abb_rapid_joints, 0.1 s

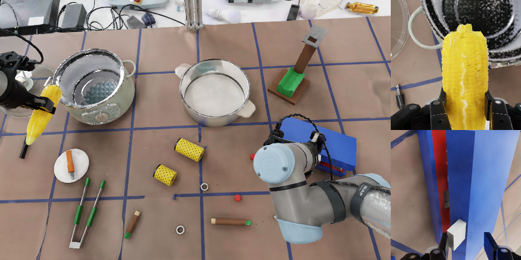R joints 101 -82 141 -163 -132 -52, 399 -341 96, 27 -63 -72, 75 -33 57, 45. L joints -65 -93 -114 -53 82 37, 540 443 183, 20 -5 -98, -21 -98 0, 40. Camera 174 -15 800, 41 3 -91, -2 -100 -5
T_ROB_R: MoveAbsJ [101.2,-82.0,141.3,-162.7,-132.4,-51.5], vmax, fine, tool0;
T_ROB_R: g_MoveTo 44.8;
T_ROB_L: MoveAbsJ [-64.7,-93.5,-113.6,-53.0,82.3,37.0], vmax, fine, tool0;
T_ROB_L: g_MoveTo 40.5;

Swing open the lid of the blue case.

T_ROB_R: MoveAbsJ [95.6,-87.7,131.0,-140.8,-125.4,-57.3], vmax, fine, tool0;
T_ROB_R: g_MoveTo 44.4;
T_ROB_L: MoveAbsJ [-74.0,-104.4,-97.8,-57.4,83.0,33.2], vmax, fine, tool0;
T_ROB_L: g_MoveTo 0.0;
